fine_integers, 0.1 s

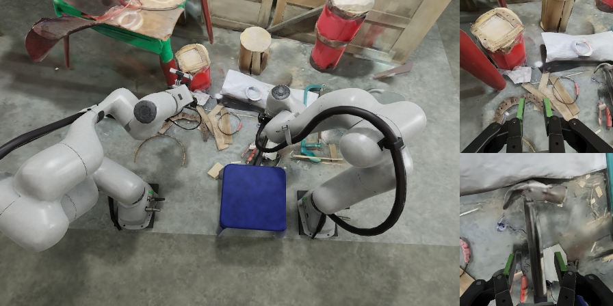R 347 -194 96, 6 -5 -100, -38 -92 3, 61. L 359 181 327, 64 -21 -74, -31 -95 0, 30. Camera -232 3 1274, 35 0 -94, 4 -100 2
34662,-19411,9580,30428,-5987,1016,6052,35935,18077,32709,27923,-4402,10762,3014

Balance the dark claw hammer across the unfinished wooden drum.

34618,-19528,8936,30344,-5723,3166,6046,35938,18084,32707,27923,-4393,10782,3001
